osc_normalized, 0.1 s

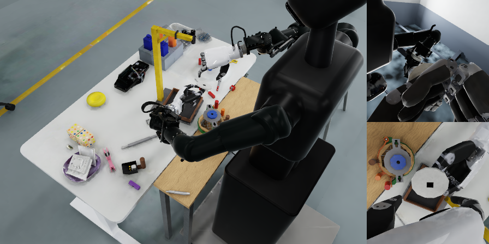R 363 5 284, 16 28 -95, 63 71 32, 72, tips -14 99 193, -13 193 199, -26 128 150, -48 134 143, -69 139 137. L 364 32 235, -43 -81 39, 76 -56 -33, 17, tips 57 136 191, 60 177 200, 60 135 146, 80 139 136, 101 145 128. Camera -145 775 1143, 40 -48 -78, -77 -64 0

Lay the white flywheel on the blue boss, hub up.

[-0.003, 0.010, -0.001, 0.000, 0.000, 0.000, -0.61, 0.000, 0.000, 0.000, 0.000, 0.000, 0.000, 0.000, 0.000, 0.000, 0.000, 0.000, 0.000, 0.000, 0.000, 0.000, 0.000, 0.000, 0.000, 0.000, 0.000, 0.000, 1.00, 0.000, 0.000, 0.000, 0.000, 0.000, 0.000, 0.000, 0.000, 0.000, 0.000, 0.000, 0.000, 0.000, 0.000, 0.000]
